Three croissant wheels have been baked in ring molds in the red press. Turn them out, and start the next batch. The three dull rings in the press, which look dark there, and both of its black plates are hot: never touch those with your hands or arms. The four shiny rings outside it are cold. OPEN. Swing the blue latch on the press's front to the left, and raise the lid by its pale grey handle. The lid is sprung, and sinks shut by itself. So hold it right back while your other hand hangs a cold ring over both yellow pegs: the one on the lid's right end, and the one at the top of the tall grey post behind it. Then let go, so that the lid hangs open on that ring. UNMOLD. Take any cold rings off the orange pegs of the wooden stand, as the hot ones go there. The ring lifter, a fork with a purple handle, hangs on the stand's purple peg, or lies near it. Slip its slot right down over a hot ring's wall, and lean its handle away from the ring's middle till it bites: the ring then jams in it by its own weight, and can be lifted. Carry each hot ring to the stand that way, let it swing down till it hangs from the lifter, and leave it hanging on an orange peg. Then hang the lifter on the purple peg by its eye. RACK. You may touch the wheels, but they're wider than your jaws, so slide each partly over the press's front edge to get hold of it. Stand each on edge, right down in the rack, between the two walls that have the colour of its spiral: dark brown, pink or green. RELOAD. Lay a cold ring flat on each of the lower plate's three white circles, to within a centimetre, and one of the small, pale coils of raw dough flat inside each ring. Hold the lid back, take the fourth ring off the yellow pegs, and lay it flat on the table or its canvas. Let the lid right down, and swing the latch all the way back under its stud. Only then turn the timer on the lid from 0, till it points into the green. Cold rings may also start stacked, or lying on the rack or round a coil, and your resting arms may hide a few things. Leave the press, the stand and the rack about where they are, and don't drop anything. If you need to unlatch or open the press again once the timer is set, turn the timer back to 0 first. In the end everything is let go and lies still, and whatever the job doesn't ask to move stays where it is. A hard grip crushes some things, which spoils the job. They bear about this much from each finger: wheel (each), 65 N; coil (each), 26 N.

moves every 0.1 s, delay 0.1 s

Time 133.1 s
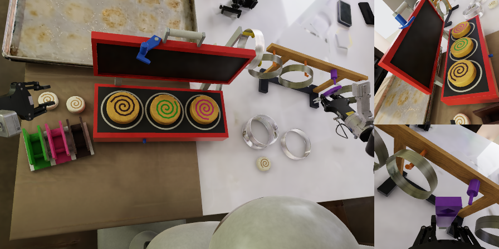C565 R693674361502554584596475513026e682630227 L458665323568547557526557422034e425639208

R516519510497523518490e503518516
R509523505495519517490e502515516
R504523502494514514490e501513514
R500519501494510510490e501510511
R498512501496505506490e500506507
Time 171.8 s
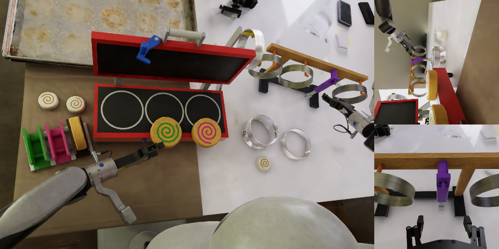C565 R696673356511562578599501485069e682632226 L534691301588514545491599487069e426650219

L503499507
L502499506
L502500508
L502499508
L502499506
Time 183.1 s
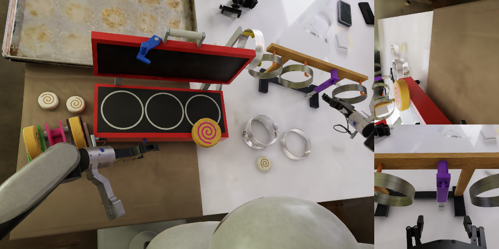C565 R696673356511562578599501485069e682632226 L539693300587542526462591482069e427649228

L565492500498501480500e515515548
L556495497500502485500e517511544
L546498495500502489500e517507538
L535500494500502492500e516504531
L525501494501501495500e512501522
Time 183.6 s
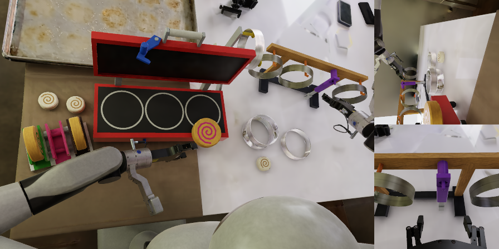C565 R696673356511562578599501485069e682632226 L563691300595520525484597482069e433654246

L514501496e507500513
L506500498e503500505
hold
hold
hold
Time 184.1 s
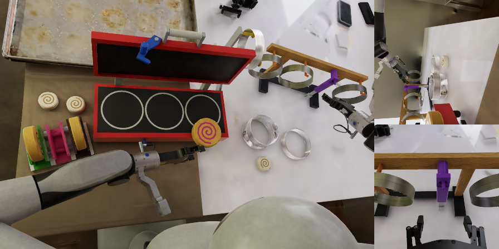C565 R696673356511562578599501485069e682632226 L566691299595519525485597483069e436655251

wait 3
L503499507
L507499515
L505499512
L504499510
L504500512
L505499512
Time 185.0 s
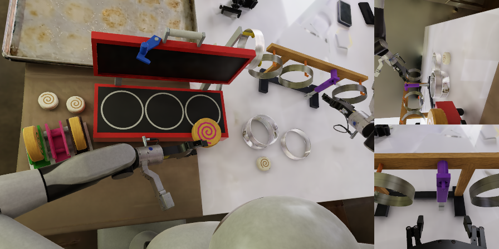C565 R696673356511562578599501485069e682632226 L568691305595519525485597483069e438655254

L503499507
L502499506
L502500507
L502500507
L502500506
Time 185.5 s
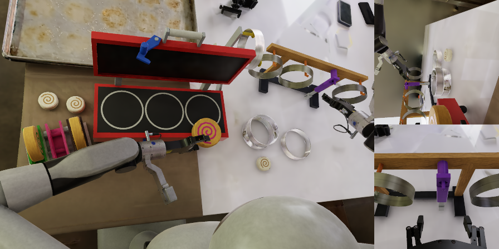C565 R696673356511562578599501485069e682632226 L570690308595519525485597483069e440655257

L502500506
L502499506
L502499505
L501500503
hold
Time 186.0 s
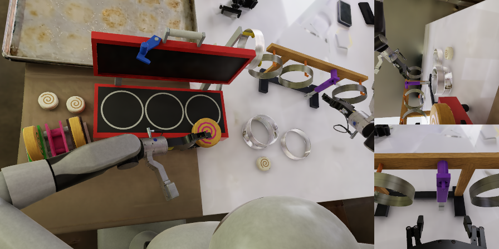C565 R696673356511562578599501485069e682632226 L571690310595519525485597483069e441656258

hold
hold
L499497501500500499460
L499493501500500499460
L499493501500500500460
L500495500500500500462
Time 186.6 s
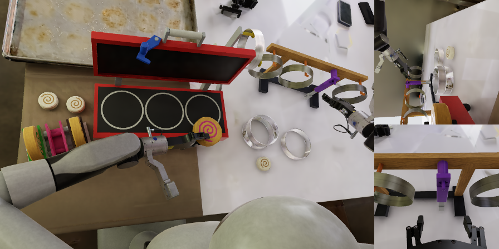C565 R696673356511562578599501485069e682632226 L570688311595519525485597483028e441655258

L500497499500500500474
L500498499500500500474
L500498500500500500474
hold
hold
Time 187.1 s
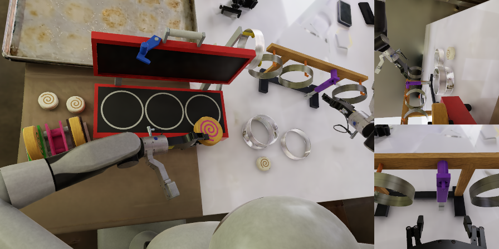C565 R696673356511562578599501485069e682632226 L571688310595519525485597483027e440654258

hold
L500494500
L499490499
L499484499
L499480499
L499477498
L498477498
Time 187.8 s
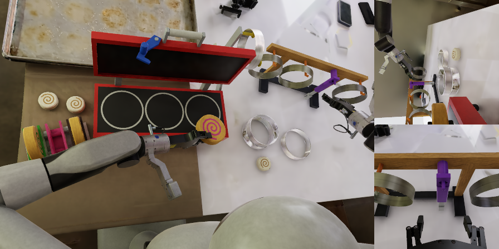C565 R696673356511562578599501485069e682632226 L570680309595519525485597482027e439652257

L499487499
L500496500
hold
hold
L497500502e498501498
L488497507501497500490e494502491
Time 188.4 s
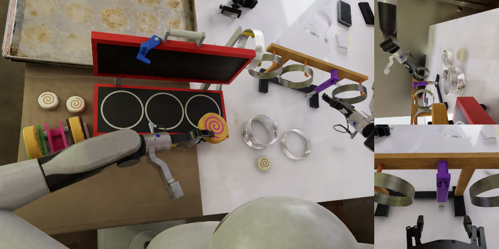C565 R696673356511562578599501485069e682632226 L569676310595519525485597483027e437651253

L475495515502494501490e488503481
L462495520502491503490e483504471
L449494524502489505490e480503462
L436496525503487507490e478499454
L425498524504485510490e479494448
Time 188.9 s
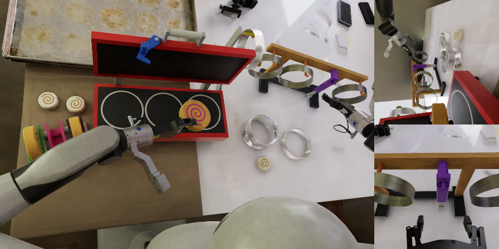C565 R696673356511562578599501485069e682632226 L543673320586526544479596485027e430649237

L417501518504483515490e482488443
L411502512504483519490e486480441
L408502505503484522490e491473441
L409501498502485526490e497467444
L413497492502486529490e503462449
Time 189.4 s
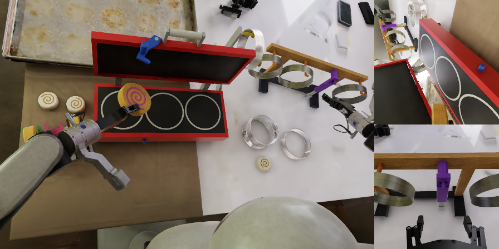C565 R696673356511562578599501485069e682632226 L498673322555552566448583479027e426637210

L420492488501487529490e508457455
L424496481498489533490e513450460
L437493481498492530490e515454470
L452490483498494526490e516461478
L463489486497495522490e515468485
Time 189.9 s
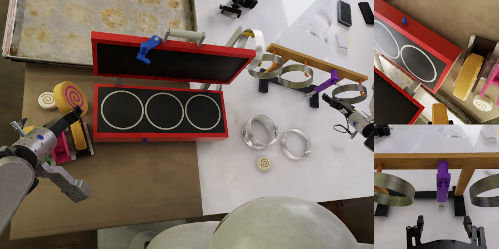C565 R696673356511562578599501485069e682632226 L466668313511571570419547466027e431619194

L475491489498497516490e512476491
L486495494499499510490e508486495
L494499497499500504490e503494499
hold
hold
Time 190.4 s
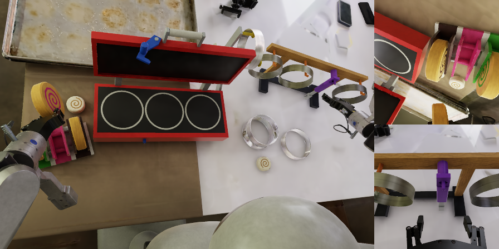C565 R696673356511562578599501485069e682632226 L461666311502573568414536464027e435612192

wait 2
L499503498498499501490e500498503
L499508494494499503490e500495508
L500512490489500506490e500491514
L500516485485501508490e500488520
L501518482483502509490e500488524
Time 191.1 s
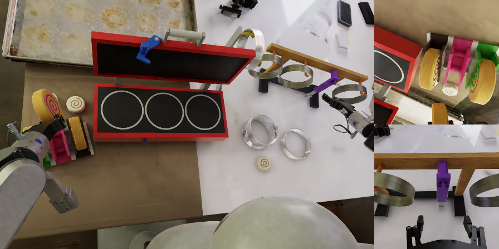C565 R696673356511562578599501485069e682632226 L461671306496583556412524458027e435609197

L502517480482503510490e500489527
L504514480483504510490e500491528
L505511483485504509490e500494526
L504508487488504507490e500496521
L503505493493503504490e500498513
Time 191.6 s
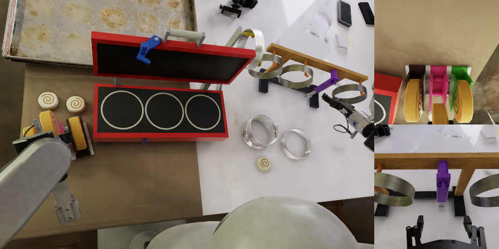C565 R696673356511562578599501485069e682632226 L463678296484594530408497461027e434605208

L501502498e500500505
hold
hold
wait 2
L500505500499500499490
L500511500
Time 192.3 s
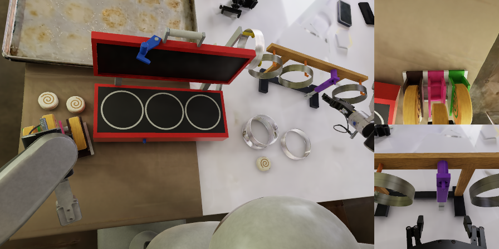C565 R696673356511562578599501485069e682632226 L463679296484595528408496462027e434605211

L500515501497500499490
L500518500496500499490
L499517500496500499490
L500515500497500499490
L500510500498500499490
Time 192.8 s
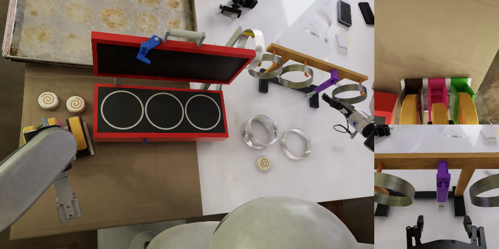C565 R696673356511562578599501485069e682632226 L463687296486596523407496462027e433606215

L500508500498500499490e496507506
L500508501e496508506
L500508501499500499490
L500506500498499499490
L500504500
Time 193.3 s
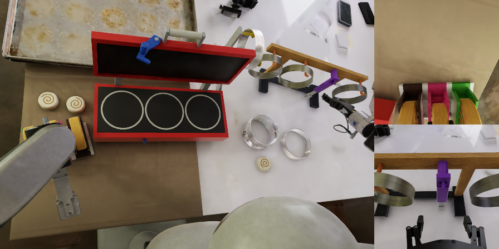C565 R696673356511562578599501485069e682632226 L463690296488597520408496462027e432608217

L500504501
L500505501
L500504501e497506502
L501503500e497506502
hold
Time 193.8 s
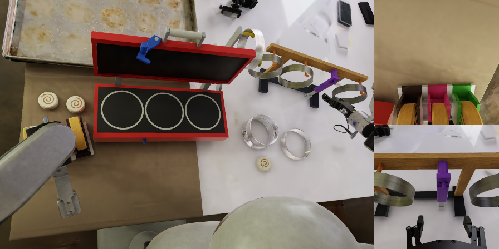C565 R696673356511562578599501485069e682632226 L463692296488597520408496462027e432608218

hold
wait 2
L500499500500500500514
L500499500500500500508
L500499500500500500505
hold
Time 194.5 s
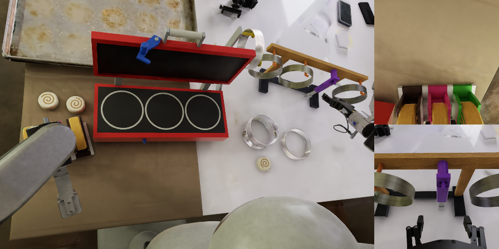C565 R696673356511562578599501485069e682632226 L463692296488597520408496462035e432609218

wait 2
L498489509501497498500e500500501
L494465526504491493500e500501501
L492445538507486489500e499502502
L494451531507489490500e499502501
L497477515504496495500e499502500
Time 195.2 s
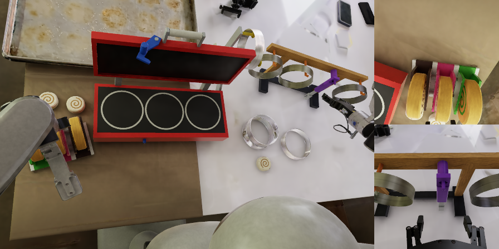C565 R696673356511562578599501485069e682632226 L461674308497596526415511449035e432609218

L499496503
hold
hold
hold
L503501502500497495500e498504500
L510502505500489482500e493517497
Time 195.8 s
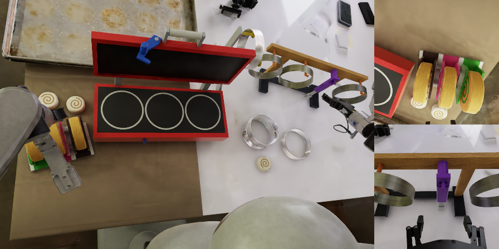C565 R696673356511562578599501485069e682632226 L461674308499596527416514448035e430613217

L516499512500480465500e487534493
L515493519500473453500e485549489
L505487524499468447500e487557486
L492483525498468446500e491559484
L478484523497470451500e497554484
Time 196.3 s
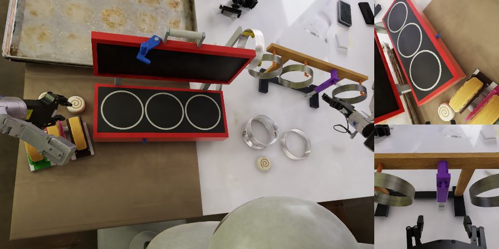C565 R696673356511562578599501485069e682632226 L467668318557570543484561422035e426632213

L471490518497475461500e501543485
L476497510497484476500e502528490
L490499504499494490500e501512497
L498499501
hold
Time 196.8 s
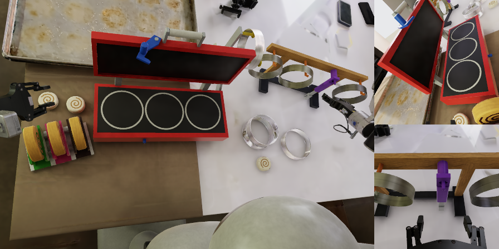C565 R696673356511562578599501485069e682632226 L458665323568547557526557422035e426646208

hold
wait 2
R488502499498497499500e500499500
R456509497495488499500e500497500
R419518489490478499500e499494500
R393526474486470498500e499492500
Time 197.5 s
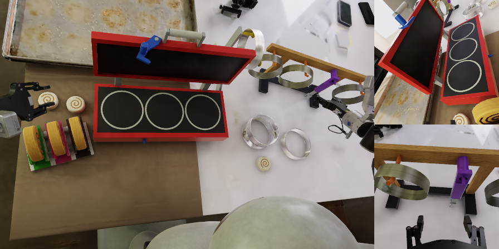C565 R672678352495569572600499508069e682630226 L458665323568547557527557422035e426647208

R384531457483466496500e498491500
R391533442482467495500e498490501
R408531435483471495500e498491501
R433525440486477495500e499493501
R462515460491485496500e499495501
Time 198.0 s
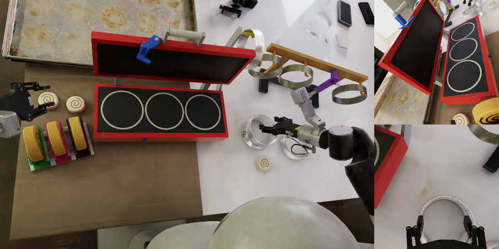C565 R626692323472587541583500556069e681627226 L458665323568547557527557422035e426647208

R487506484496494498500e499497501
R498502497
hold
hold
hold
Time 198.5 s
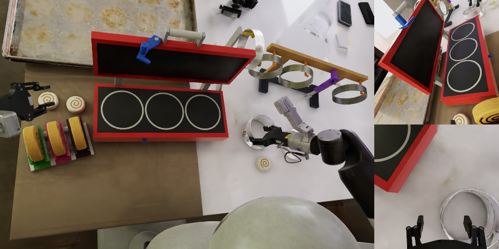C565 R624693320472588538581500559069e681626227 L458665323568547557527557422035e426647208

R501513501e500500501
R501537500e501503505
R499544497e501504506
R497525495e501503504
R498507497
hold
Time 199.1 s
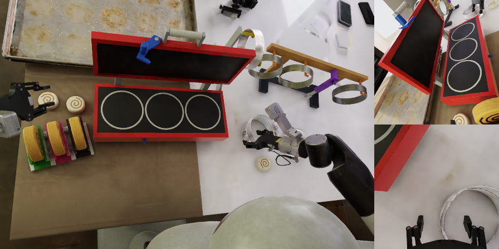C565 R624705320473588538581500559069e681627228 L458665323568547557527557422035e426647208

hold
hold
hold
R500500501501500500460
R500500501500500500460
R501500500500500500460
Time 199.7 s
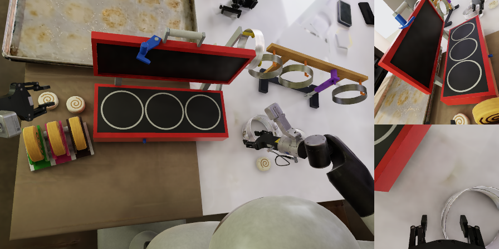C565 R624706320472588538581500559038e681627229 L458665323568547557527557422035e426647208

R500499501500500500463
R500500500500500500475
R500500500500500500491
hold
hold
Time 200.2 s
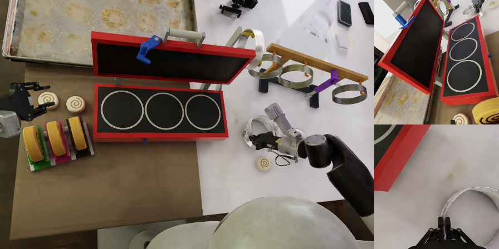C565 R624705320472588538581500559003e681627228 L458665323568547557527557422035e426647208

hold
R500494500
R500488500
R500484500
R501488500
R501488501
R500487500
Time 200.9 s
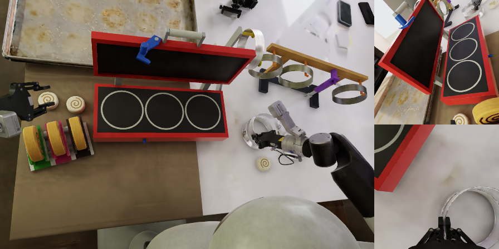C565 R624700320472588538581500559003e681626227 L458665323568547557527557422035e426647208

R501484501
R501488500
R501488501e498492497
R501487500e498490497
R502487500
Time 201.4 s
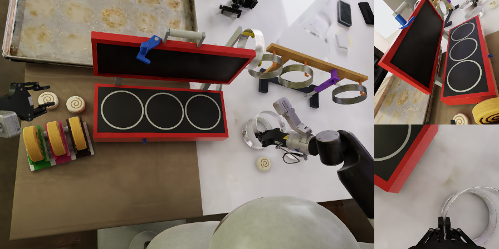C565 R624692320472588538581500559003e681625226 L458665323568547557527557422035e426647208

R501490499
R501495500
hold
hold
hold
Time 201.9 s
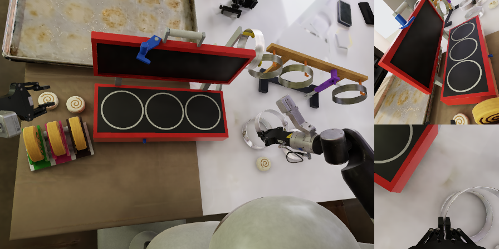C565 R624691320472588538581500559003e681626228 L458665323568547557527557422035e426647208

R489498500500498504498e502506502
R458492500500491513498e506523512
R421482497500481523498e508542527
R400469490501473528498e504551541
R398460480501470526498e498548549
R415458476502472520498e492536549
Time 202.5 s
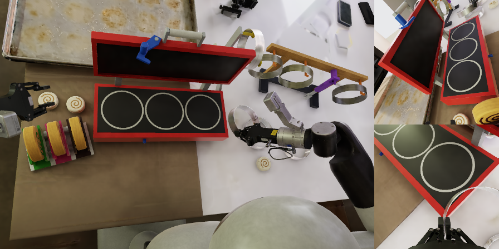C565 R583678312429569515545528584003e681640239 L458665323568547557527557422035e426647208

R446470481502480512498e492521534
R478488492501492505498e496508515
R495497499
hold
hold
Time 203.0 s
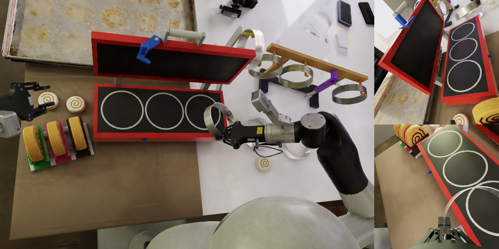C565 R574672308423563507533530589003e679648250 L458665323568547557527557422035e426647208

hold
R497500500e499502503
R491498504500498502498e497505510
R482496507499496504498e493509521
R473494511499495505498e488511530
R464494512500493505498e482510539
